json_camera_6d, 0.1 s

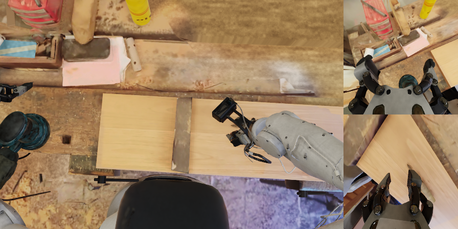R 195 53 1065, -30 2 95, 69 -68 23, 46. L -447 -115 950, 34 -62 71, 90 43 -5, 120. Camera 1194, 0 -17 -99
{"right": {"position": [0.195, 0.053, 1.065], "rotation": [-0.656, -0.729, -0.195, 0.692, -0.684, 0.230], "gripper": 0.046}, "left": {"position": [-0.447, -0.115, 0.950], "rotation": [0.273, -0.652, -0.707, 0.901, 0.430, -0.049], "gripper": 0.120}}

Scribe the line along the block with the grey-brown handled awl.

{"right": {"position": [0.227, 0.050, 1.065], "rotation": [-0.721, -0.639, -0.269, 0.597, -0.770, 0.226], "gripper": 0.046}, "left": {"position": [-0.447, -0.115, 0.950], "rotation": [0.273, -0.652, -0.707, 0.901, 0.430, -0.049], "gripper": 0.120}}
